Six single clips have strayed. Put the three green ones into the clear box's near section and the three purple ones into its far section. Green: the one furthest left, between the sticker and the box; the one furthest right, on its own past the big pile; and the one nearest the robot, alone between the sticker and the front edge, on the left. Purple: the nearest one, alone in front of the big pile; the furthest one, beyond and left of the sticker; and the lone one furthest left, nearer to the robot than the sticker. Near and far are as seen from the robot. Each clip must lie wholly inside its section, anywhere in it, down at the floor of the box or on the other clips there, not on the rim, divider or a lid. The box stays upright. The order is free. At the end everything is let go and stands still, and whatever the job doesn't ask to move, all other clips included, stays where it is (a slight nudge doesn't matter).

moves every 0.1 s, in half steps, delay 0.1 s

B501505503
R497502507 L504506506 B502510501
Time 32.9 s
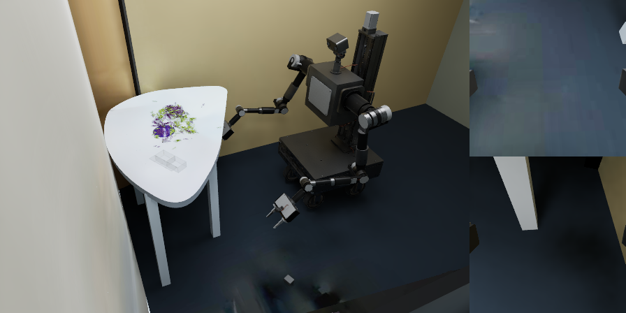C538 R459886790430566474466501594082e592849845 L553900606432568474463498593082e689852652 E500521

R497502507 L503508508 B504515500
R499502504 L502506505 B505518500
L503504503 B506519500
L503504503 B506519500
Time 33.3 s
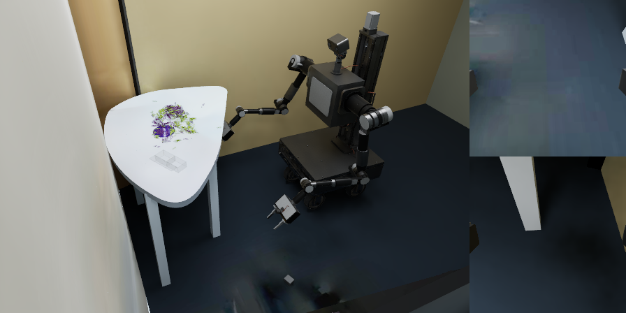C538 R459886787430566474466501594082e592849843 L553900603432568474463498593082e690852649 E500521

L503502503 B506519501
B506519501
B506519500
B506519500
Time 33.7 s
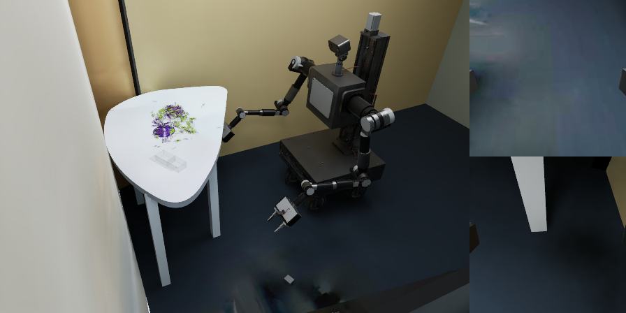C538 R460886782430566474466501594082e593849838 L554900598432568474463498593082e690852644 E500521

B506519500
B505519500
B505519500
B505520500
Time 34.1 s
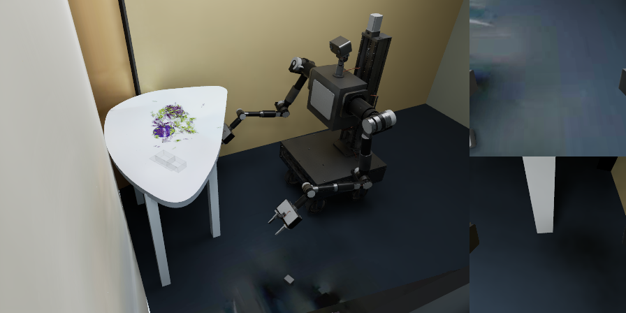C538 R460886777430566474466501594082e593849833 L554900593432568474463498593082e691852639 E500521

B506520500
B506520500
B506519500
B506519500
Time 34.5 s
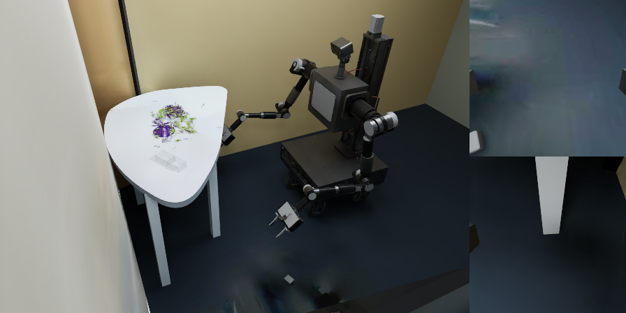C538 R461886772430566474466501594082e594849828 L555900588432568474463498593082e691852634 E500521

B506519500
B506519500
B506519501
B506519500
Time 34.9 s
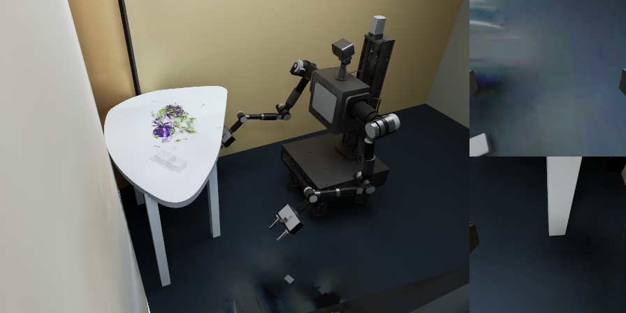C538 R461886767430566474466501594082e594849823 L556900584432568474463498593082e692852630 E500521

B506519500
B506519500
B506519500
B506519500
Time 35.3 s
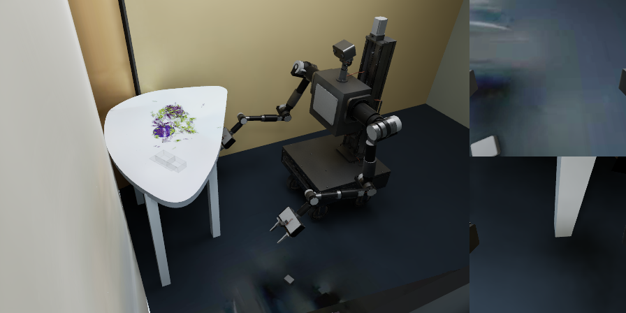C538 R462886763430566474466501594082e595849818 L556900579432568474463498593082e692852625 E500521

B506520500
B506520500
B506520500
B506519500
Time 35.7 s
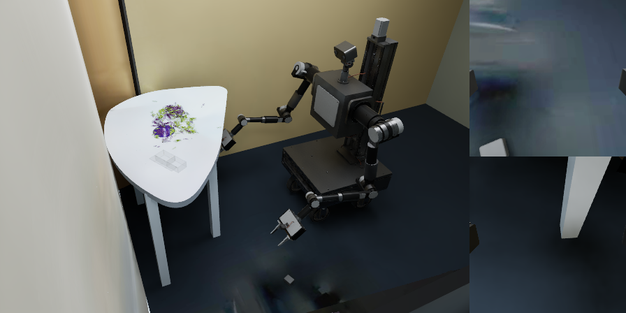C538 R462886758430566474466501594082e595849813 L557900574432568474463498593082e693852620 E500521

B506519500
B505519500
B505519500
B505519500
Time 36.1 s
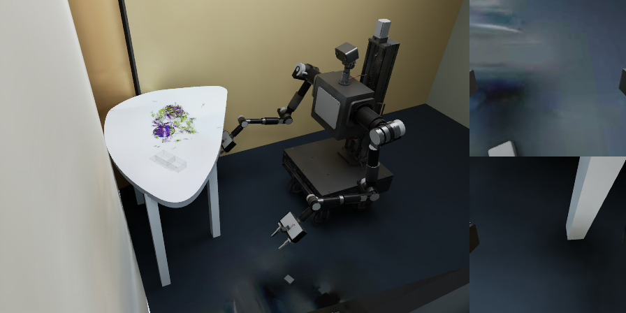C538 R463886753430566474466501594082e596849808 L557900569432568474463498593082e693852615 E500521

B506519500
B506519500
B506519500
B506519500
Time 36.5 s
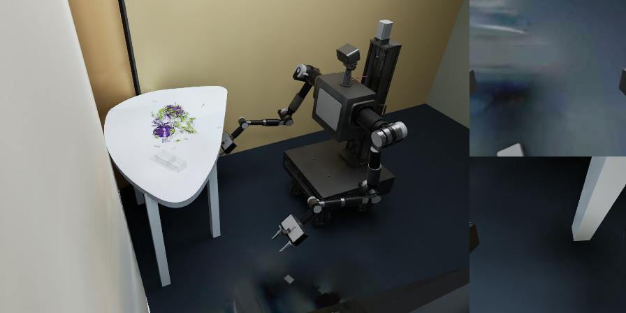C538 R463886748430566474466501594082e596849804 L558900564432568474463498593082e694852610 E500521

B506520500
B506520500
B506520500
B506519500
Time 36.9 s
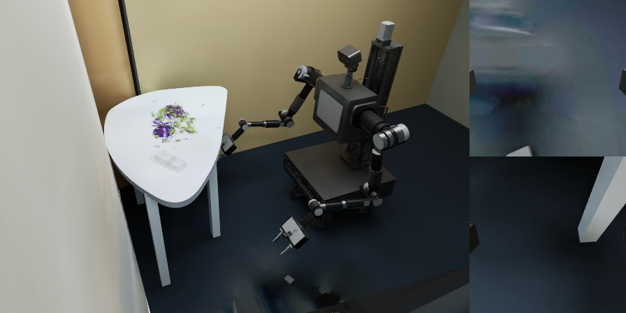C538 R464886743430566474466501594082e597849799 L558900559432568474463498593082e695852605 E500521

B506519500
B506519500
B506519500
B506519500
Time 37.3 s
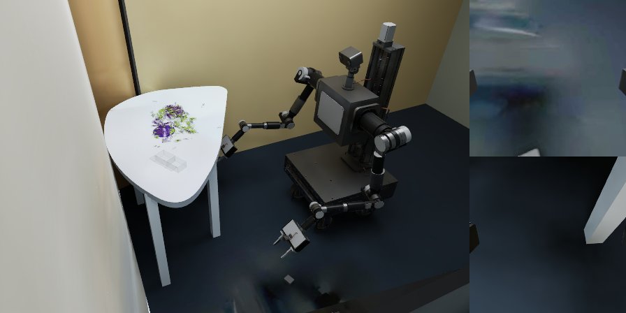C538 R464886738430566474466501594082e597849794 L559900554432568474463498593082e695852600 E500521

B506519500
B506519500
B504514500
B503510500
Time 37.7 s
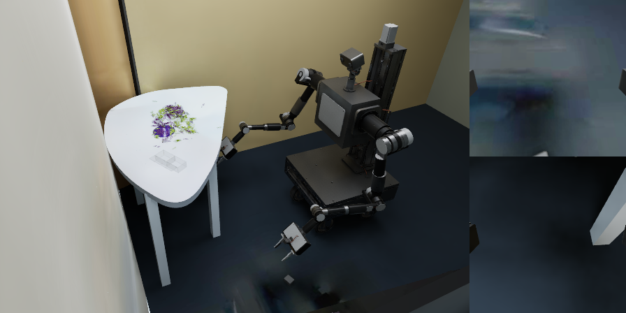C538 R465886733430566474466501594082e598849789 L559900549432568474463498593082e696852596 E500521

B502505500
hold
hold
E346561
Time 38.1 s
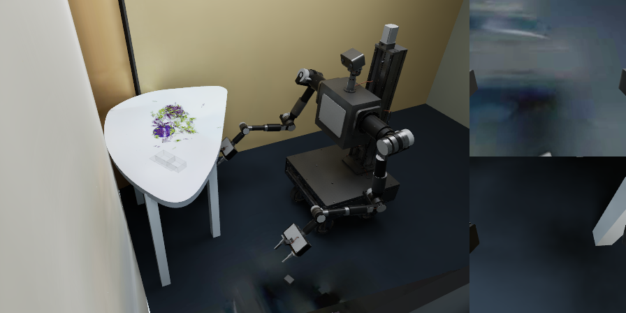C538 R465886732430566474466501594082e598849787 L559900548432568474463498593082e696852594 E496522

E346561
E389524
E460502
E494500
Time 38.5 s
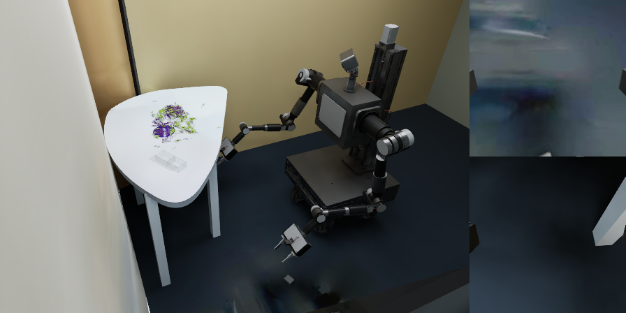C538 R465886732430566474466501594082e598849787 L559900548432568474463498593082e696852594 E470533

hold
hold
R498496511503500504500e503500508
R490488540510500513500e511502529
R482472574520498525500e521500553
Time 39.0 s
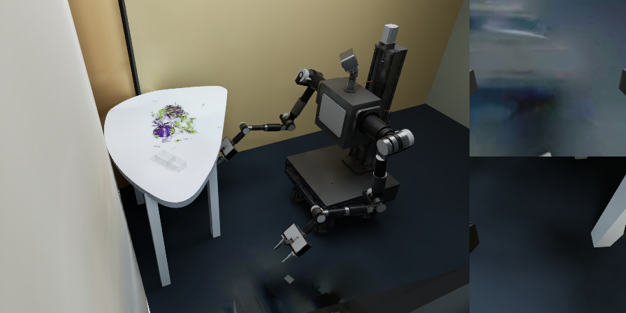C538 R464885733428565475466498594082e599849790 L560900548432568474463498593082e696852594 E469533

R482456602530494538500e533498580
R490438609536488545500e543492600
R503420605543482552500e549482616
R519406582548476555500e551472623
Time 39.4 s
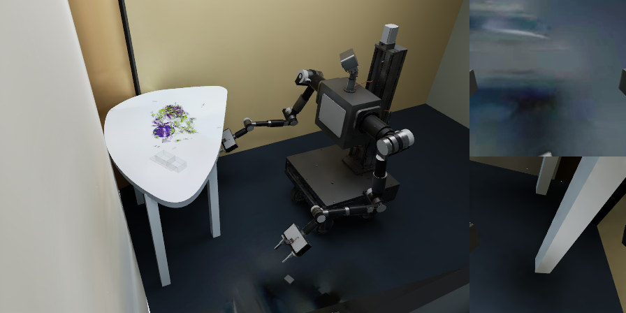C538 R461873754412545483466466588082e606848806 L560900548432568474463498593082e696852594 E469533

R543396552551468554500e552458629
R569394515551460554500e551446627
R590406483547456551500e548436620
R611426458544452544500e540430611
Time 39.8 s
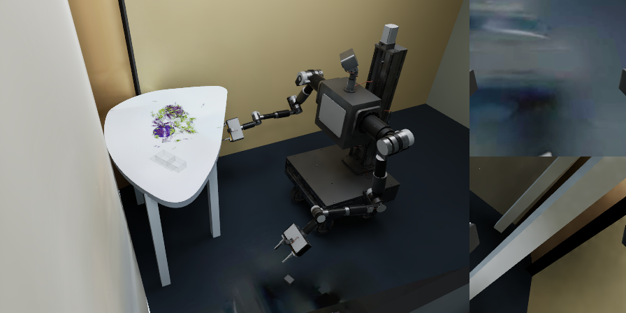C538 R471850761406512469471424558082e616839832 L560900548432568474463498593082e696852594 E469533

R624444443539450538500e532426598
R628458441531452531500e526428585
R619474446524458524500e517436566
R595486460517468517500e512450549
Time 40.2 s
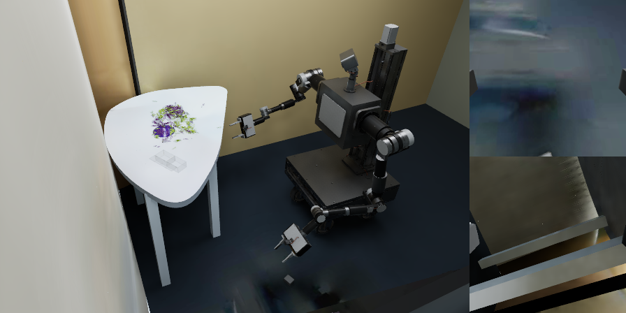C538 R497837749421499439480406527082e623825852 L560900548432568474463498593082e696852594 E469533

R557496478510482509500e507470527
R519500493505494503500e502490510
hold
hold
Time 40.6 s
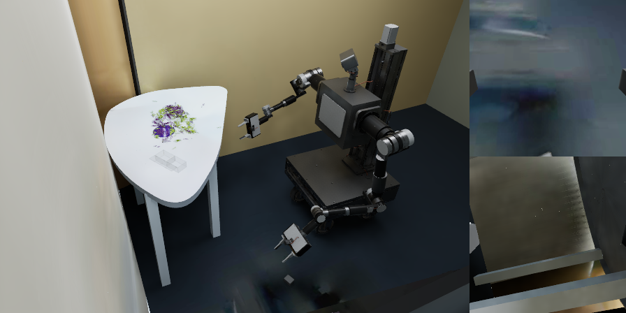C538 R507836745429499430484403518082e624819858 L560900548432568474463498593082e696852594 E469533

hold
hold
R500492500500498502500e495494505
R496470501504492510500e484484515
R494444501509486521500e470470525
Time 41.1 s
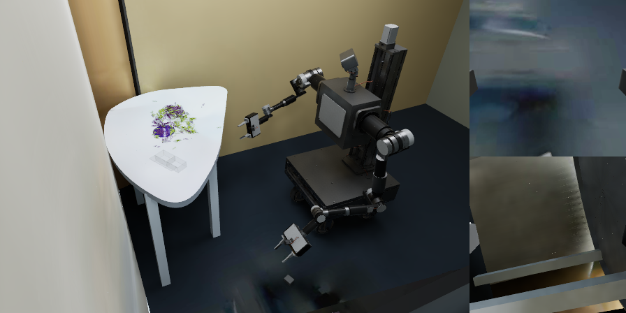C538 R507835745430498429485403517082e623817859 L560900548432568474463498593082e696852594 E469533

R496418503513480530500e457456533
R502396502517472540500e446438541
R510386500522468545500e439422547
R524380498529462552500e435404549
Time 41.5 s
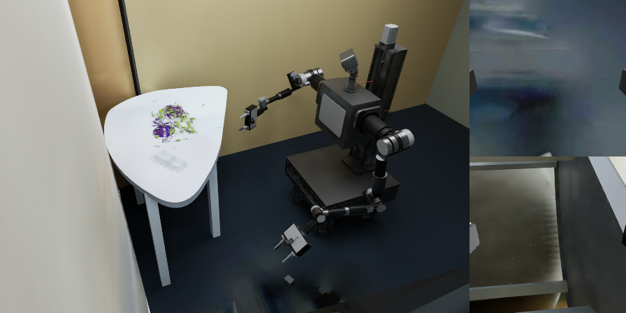C538 R508816745445491417507400506082e614807866 L560900548432568474463498593082e696852594 E469533

R540386499535458553500e439388547
R556396507541454554500e444370544
R569408515548450555500e454354538
R571428527553452552500e466348528
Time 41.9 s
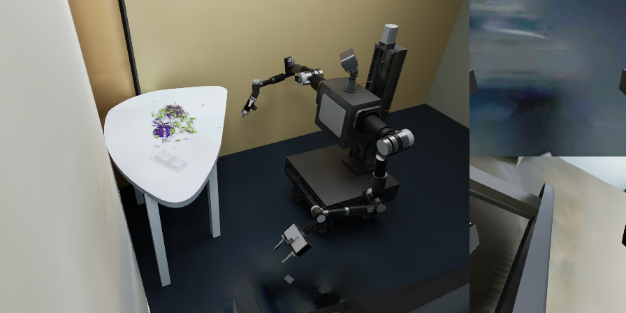C538 R519793745480501402547412490082e602782876 L560900548432568474463498593082e696852594 E469533

R578446542561450551500e481336519
R572458567567454548500e503336508
R572476579571458539500e513334496
R557474598571466537500e530340487
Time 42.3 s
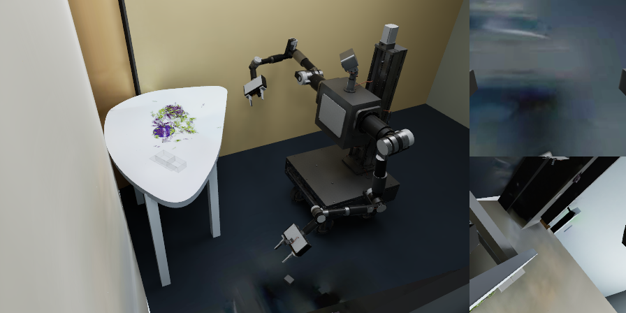C538 R536782756509543410579442480082e599748879 L560900548432568474463498593082e696852594 E469533

R548470610572470533500e543350477
R539464617573476527500e551360467
R536456620571482523500e560374460
R533448614564488520500e566392459
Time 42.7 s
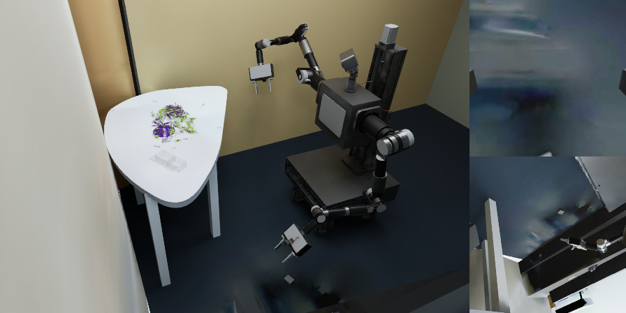C538 R547776780511585449594474476082e608718874 L560900548432568474463498593082e696852594 E469533

R531444604557494517500e566412459
R529444589551498514500e558428460
R525450569540498510500e547446466
R520460549530500507500e536462474
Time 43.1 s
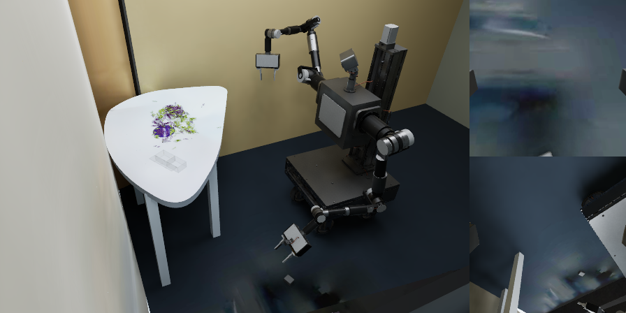C538 R554765800503599488597494475082e620700866 L560900548432568474463498593082e696852594 E469533

R511476529517502503500e522478484
R504492510e507492495
hold
hold
